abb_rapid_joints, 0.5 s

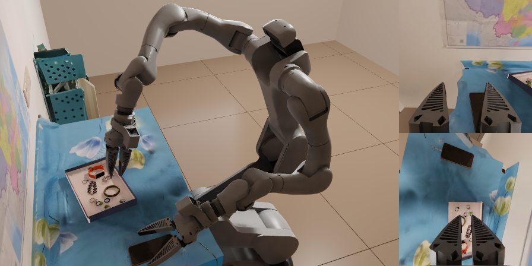R joints 46 -14 -123 -88 52 -40 41, 457 12 147, 26 11 -96, 93 24 28, 29. L joints 91 5 -17 -136 -7 48 -12, 423 336 95, 93 0 -38, 0 -100 0, 119. Base. Camera 525 1131 1060, -27 -78 -56, -95 33 0
T_ROB_R: MoveAbsJ [45.8,-14.1,-123.1,-87.9,52.3,-40.0,41.0], vmax, fine, tool0;
T_ROB_R: g_MoveTo 29.3;
T_ROB_L: MoveAbsJ [91.2,5.2,-17.2,-135.6,-7.0,47.8,-11.8], vmax, fine, tool0;
T_ROB_L: g_MoveTo 118.8;
Set_base [0.0,0.0,0.0];

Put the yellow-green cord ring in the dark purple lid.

T_ROB_R: MoveAbsJ [46.1,-14.2,-123.0,-88.0,52.4,-40.1,41.1], vmax, fine, tool0;
T_ROB_R: g_MoveTo 31.6;
Set_base [-0.2,-0.1,0.0];
